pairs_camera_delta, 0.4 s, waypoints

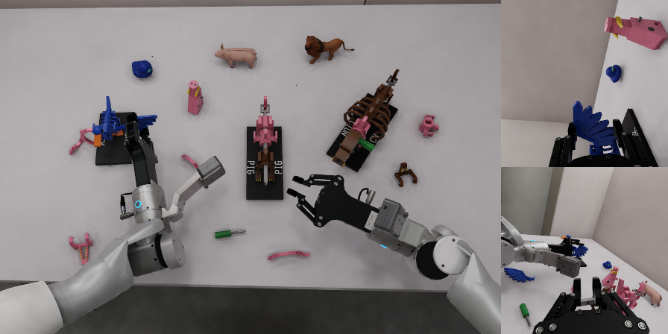R 74 32 740, -91 -41 6, 42 -91 7, 15. L -216 -78 875, -23 -87 44, 20 40 89, 47. Camera 848, -1 -41 -91

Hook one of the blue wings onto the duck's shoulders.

R: position x=+20 y=-6 z=+6 rotation rx=-2.1 ry=+4.8 rz=+0.7 grip=+7 | L: position x=+1 y=+1 z=+0 rotation rx=+0.0 ry=-0.2 rz=+0.1 grip=+11
